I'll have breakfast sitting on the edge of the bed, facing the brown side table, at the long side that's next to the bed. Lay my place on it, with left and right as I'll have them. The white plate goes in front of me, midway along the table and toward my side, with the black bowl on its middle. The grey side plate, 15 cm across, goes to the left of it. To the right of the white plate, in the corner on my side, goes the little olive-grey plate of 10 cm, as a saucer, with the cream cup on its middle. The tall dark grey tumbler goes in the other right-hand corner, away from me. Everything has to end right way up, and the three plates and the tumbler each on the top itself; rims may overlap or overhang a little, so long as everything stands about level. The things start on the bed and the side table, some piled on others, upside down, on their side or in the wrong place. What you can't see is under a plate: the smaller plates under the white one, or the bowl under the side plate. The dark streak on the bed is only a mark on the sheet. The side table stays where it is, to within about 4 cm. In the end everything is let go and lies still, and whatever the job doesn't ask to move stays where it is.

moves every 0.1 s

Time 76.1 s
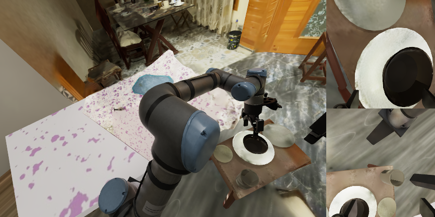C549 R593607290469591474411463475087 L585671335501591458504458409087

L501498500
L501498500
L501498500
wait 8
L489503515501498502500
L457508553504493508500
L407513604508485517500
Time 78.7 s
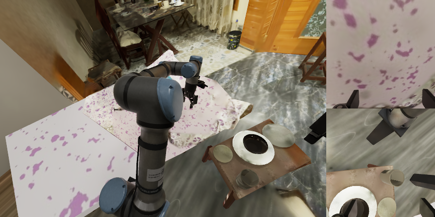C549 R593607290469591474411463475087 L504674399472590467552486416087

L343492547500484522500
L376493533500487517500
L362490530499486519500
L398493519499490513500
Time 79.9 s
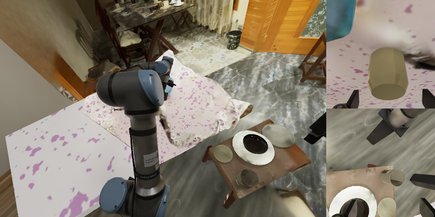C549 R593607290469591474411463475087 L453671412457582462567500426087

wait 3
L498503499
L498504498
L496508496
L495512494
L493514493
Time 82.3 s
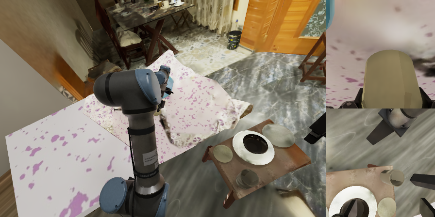C549 R593607290469591474411463475087 L447683406458582461568500426073

L501499500500500500460
L501497500500500500460
L501494500500500500460
L501489500
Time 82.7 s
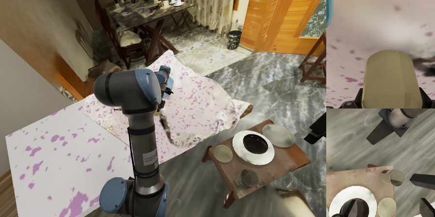C549 R593607290469591474411463475087 L447683406458582461568500426073

L501484501
L501480501
L501478501
L501477501
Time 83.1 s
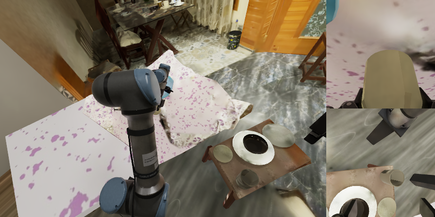C549 R593607290469591474411463475087 L447679406457582461568500427073

L501477501
L501480501
L501482501
L501487500
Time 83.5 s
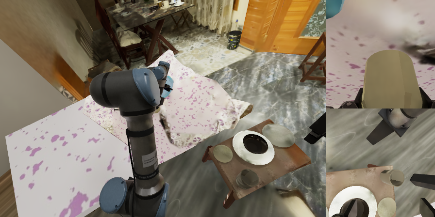C549 R593607290469591474411463475087 L447674406457582461568500427073

L501491500
L501494500
L501496501
L501498501
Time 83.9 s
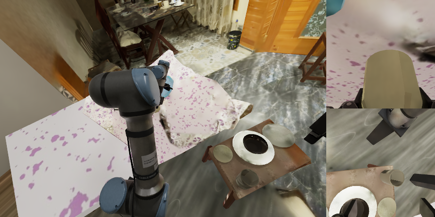C549 R593607290469591474411463475087 L447673406457582461568500427073

L501498501
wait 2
L502500498498501499490
L506503492494502496490
L513507481487505492490
L522512469479507487490
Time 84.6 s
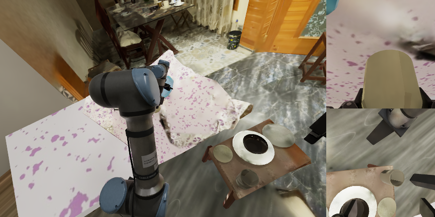C549 R593607290469591474411463475087 L448673404459581458567495426073

L530515455471509481490
L539514442464510475490
L547509432457510469490
L554501424453509464490
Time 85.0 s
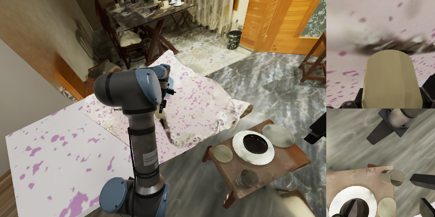C549 R593607290469591474411463475087 L456676392469573439557462427073

L560491421449507459490
L565479421448504455490
L569468425448499452490
L572457433449494451490
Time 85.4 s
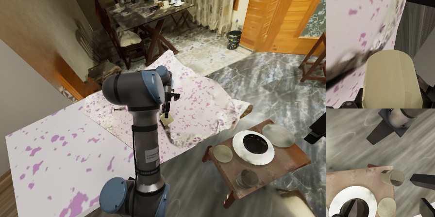C549 R593607290469591474411463475087 L471672372488548413532419451073

L574448444451488451490
L575442458454483453490
L574439472457478457490
L572441485462475461490
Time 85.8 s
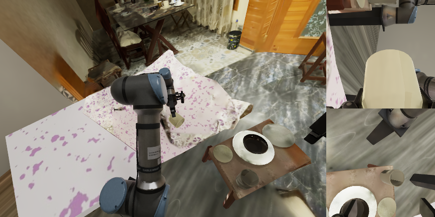C549 R593607290469591474411463475087 L488659360511510401499400490073

L568445497466473466490
L563451507471472472490
L556459513476473477490
L548467516480476483490
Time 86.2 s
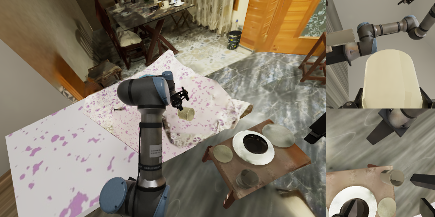C549 R593607290469591474411463475087 L502647360529482406475404511073

L539475516485480487490
L528484513489485491490
L519491509493490495490
L511496506496494497490
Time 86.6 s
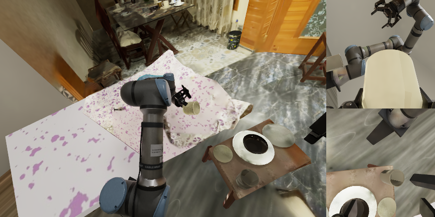C549 R593607290469591474411463475087 L511641363541467415463409518073

L506499503498497499490
L503500502
L502501501
hold
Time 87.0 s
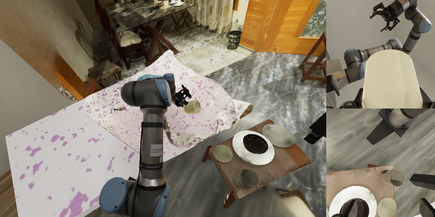C549 R593607290469591474411463475087 L512641364542465416462409518073

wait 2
R496502508501499501500
R486507529504498503500
R469515561508495506500
R447524597514492509500
R422533627518488513500
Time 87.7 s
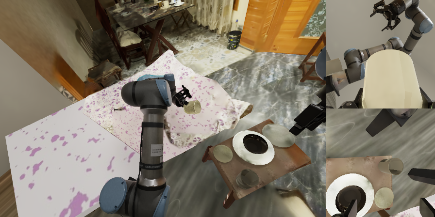C549 R587610303466592478413461469087 L512641364542465416462409519073

R432528606516490511500
R413533617518488514500
R433524584513491511500
R412530596515488514500
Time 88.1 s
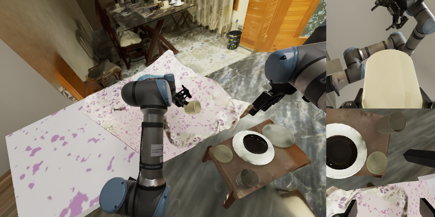C549 R569617330459590487421458456087 L512641364542465416462409519073

R431523571511491510500
R409529581514488513500
R393533583515486515500
R411527566513489513500
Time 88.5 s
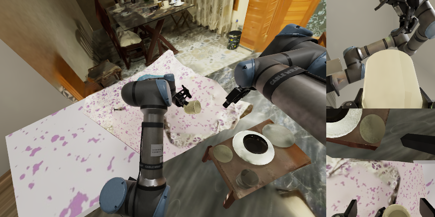C549 R549624349450587493430456444087 L512641364542465416462409519073

R404528562513488514500
R411526551511489513500
R425522540509490511500
R446516527507493508500
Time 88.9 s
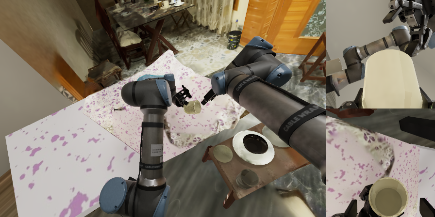C549 R528630363442581496440455434087 L512641364542465416462409519073

R466510516504495505500
R482505509502498502500
R491502505
R496501503
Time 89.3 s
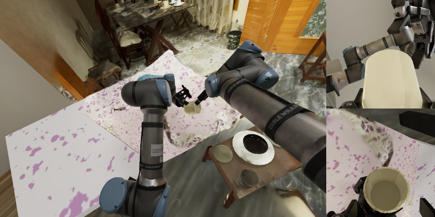C549 R522631365440580497443455431087 L512641364542465416462409519073

R498501501
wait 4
R499503500
R498504500
R496508499
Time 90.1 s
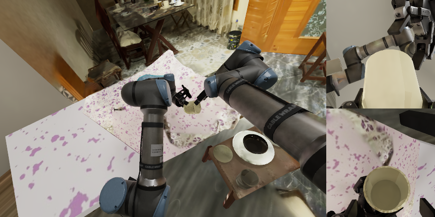C549 R522632366440580497443455431087 L512641364542465416462409518073

R494511499
R491514499
R490515499
R489516499
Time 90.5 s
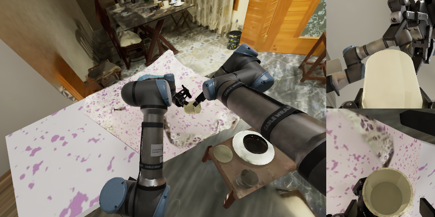C549 R520635366440580497443455431087 L512641364542465416462409518073

R488517499
R488517499
R488517499
R488517499
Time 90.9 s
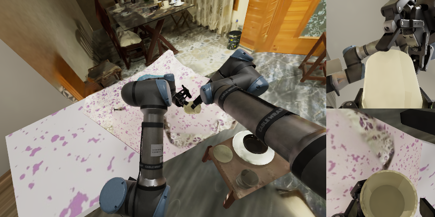C549 R517639365440580497443455431087 L512641364542465416462409518073

R488516499
R490514499
R491512499
R494508499
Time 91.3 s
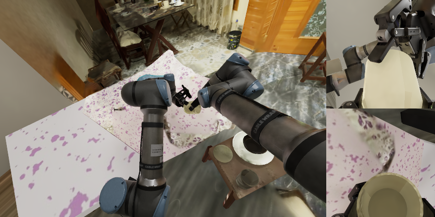C549 R514642365440580497443455431087 L512641364542465416462409518073

R496505500
R498503500500500501460
R499501500500500501460
R500501500500500501460
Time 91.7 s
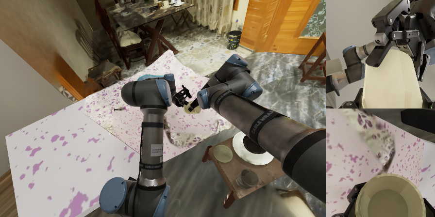C549 R514643365440580497443455431087 L512641364542465416462409518073

hold
R501500500500500500460
R501500500500500500460
R501500500500500500460
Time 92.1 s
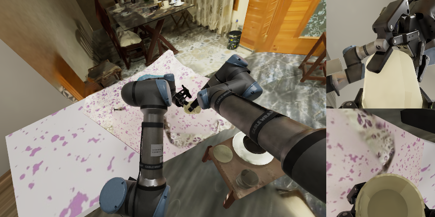C549 R514643365439580497444455431076 L512641364542465416462409518073

hold
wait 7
L500500500500500500514
L500500500500500500514
L500500500500500500514
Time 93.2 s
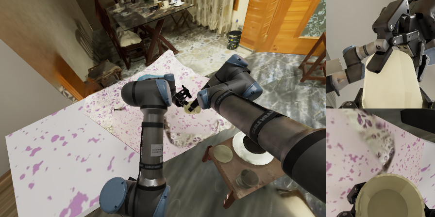C549 R514643365439579497444455431076 L512641364542465416462409518074

L500500500500500500514
L499500502500500500513
L498501503
L496503508
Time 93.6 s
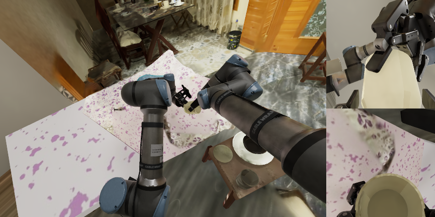C549 R514643365439579497444455431076 L512641364542465416462409518087

L494505511
L494505510
L494506512
L493506512
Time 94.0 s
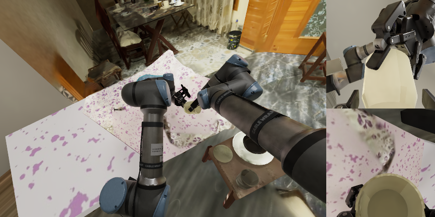C549 R514643365439580497444454431076 L511642367542465416462409518087

L494506512
L494506512
L494506511
L494505511
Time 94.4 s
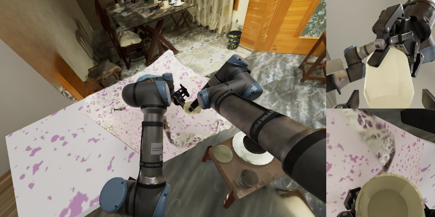C549 R514643365439580497444455431076 L510643370542465416462409518087

L495505510
L495504509
L496504508
L496504508
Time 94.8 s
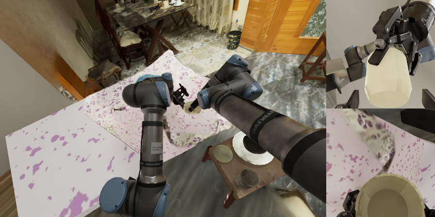C549 R514643365439580497444455431076 L508644372542465416462409518087

L496504507
L496503507
L497503506
L497502505
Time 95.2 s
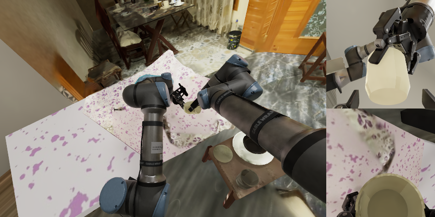C549 R514643365439580497444455431076 L508644373542465416462409518087

L497501505
L498500504
L498499504
L498499504
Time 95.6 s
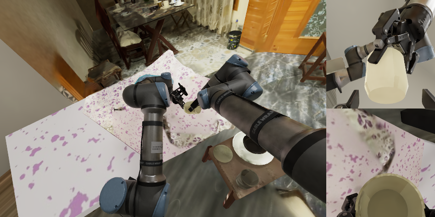C549 R514643365439580497444455431076 L507644374542465416462409518087

L498499504
L498499504
L498499504
L498500503
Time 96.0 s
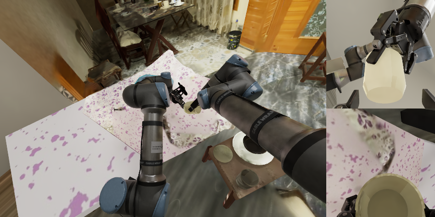C549 R514643365439580497444455431076 L507644375542465416462409518087

L498499503
L498499502
L499499502
L499498502
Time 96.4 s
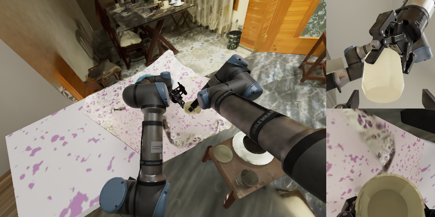C549 R514643365439580497444455431076 L506643376542465416462409518087

L499499502
L499499502
hold
hold
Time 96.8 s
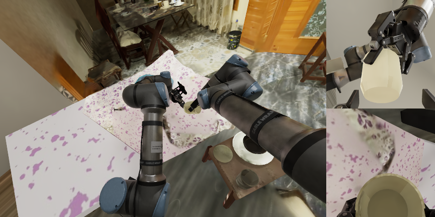C549 R514643365439580497444455431076 L506643376542465416462409518087

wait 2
R501503497498501499490
R506512489492505496490
R514525477484510490490
R524539461474517484490
R534550445465523477490
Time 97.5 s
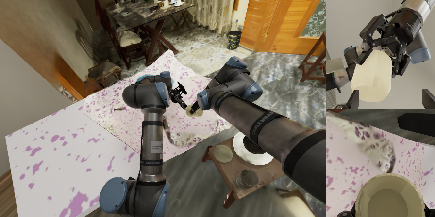C549 R517648361444583492436451441076 L506643376542465416462409519087

R544556429459528470490
R552557416455531464490
R559553407454531459490
R562545403456531457490
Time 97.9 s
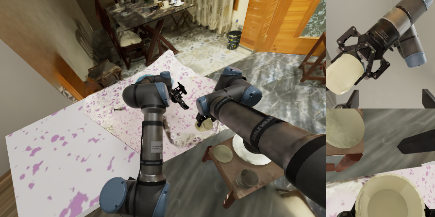C549 R528662342463589472413457477076 L506643376542465416462409519087

R563535405460528456490
R559525412465524458490
R551516425472519464490
R539509443479514472490
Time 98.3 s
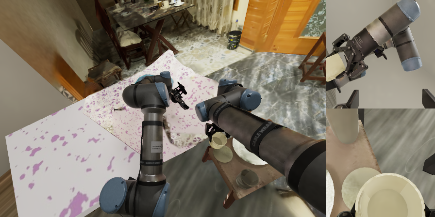C549 R541669321485585450401486506076 L506643376542465416462409519087

R526504462487509481490
R516502478492505489490
R508501488496502494490
R504500494498501497490
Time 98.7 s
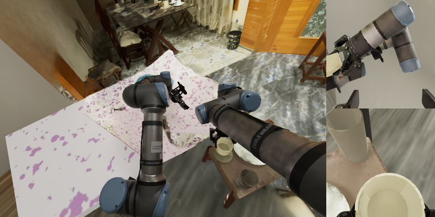C549 R546670315492582444401499513076 L506643376542465416462409519087

R502500496
R502500497
R501500498
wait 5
R501502499
R501504499
R500509500
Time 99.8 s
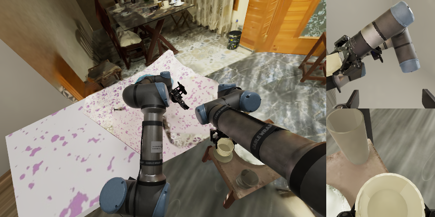C549 R547670314493582443401500513076 L506643376542465416462409519087

R500513500
R500517501
R500520501
R500522501
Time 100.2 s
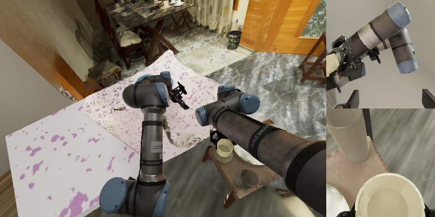C549 R547673314493582443401500513076 L506643376542465416462409518087

R500522500
R500521500
R500520500
R500516500
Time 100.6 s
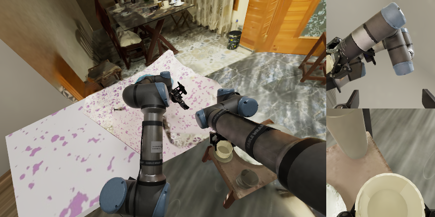C549 R547678314493582443401500513076 L506643376542465416462409518087

R500513500
R500509500
R500506500
R500504501500500500514
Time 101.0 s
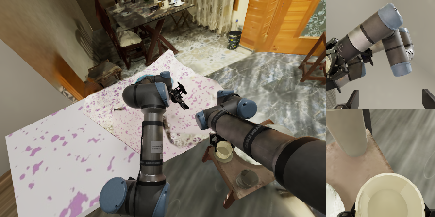C549 R547680314493582443401500513076 L506643376542465416462409518087

R500503501500500500512
R500502501500500500512
R500501500500500500512
R500499501500500500510
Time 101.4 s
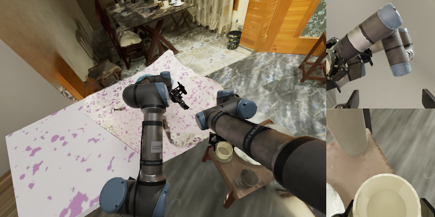C549 R547680314493582443401500513087 L506643376542465416462409518087

R500497503
R501493506
R501489508
R502485511
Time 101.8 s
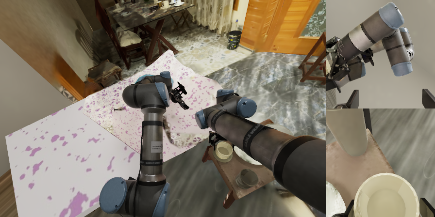C549 R547679315493582443401500513087 L506643376542465416462409518087

R502483512
R502482513
R502481513
R502481513
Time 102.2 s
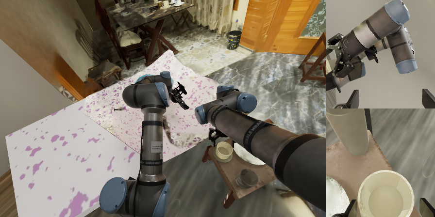C549 R547675318493582443401500513087 L506643376542465416462409518087

R502481512
R502480510
R501480507
R501482505
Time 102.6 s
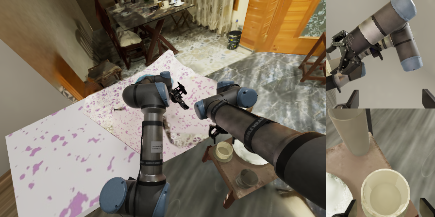C549 R547670320493582443401500513087 L506643376542465416462409518087

R501484503
R501487502
R501491502
R500494501
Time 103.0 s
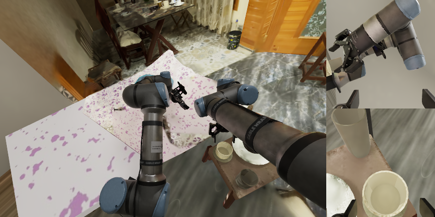C549 R547668320493582443401500513087 L506643376542465416462409518087

R500496501
R500497501
R500498501
R500498501
R500498501
R500498501
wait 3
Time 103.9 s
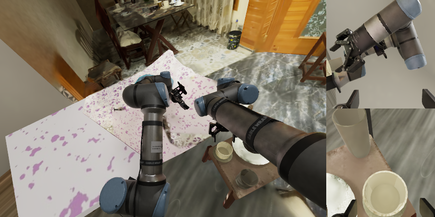C549 R547667321493582443401500513087 L506643376542465416462409518087

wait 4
R500483502
R499442503
R499401501
R500390498
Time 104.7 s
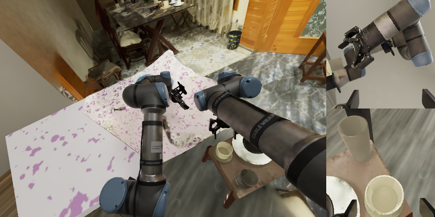C549 R547656321493582443401500513087 L506643376542465416462409518087

R500411497
R500441496
R500467497
R500484498
